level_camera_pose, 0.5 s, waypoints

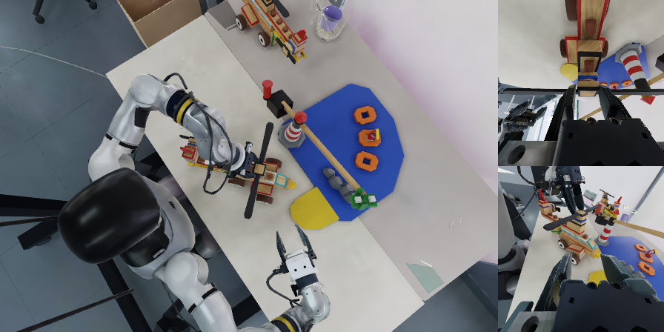R 92 711 -31, -29 34 89, 92 -14 36, 43. L 9 717 131, 49 86 -12, 24 0 97, 31. Camera 900, 0 98 19, 100 0 0
R523678242471534589592486536043 L502679283549586488524500597031

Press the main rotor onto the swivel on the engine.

R523678242471534589592486536044 L502679281551586507487500599000
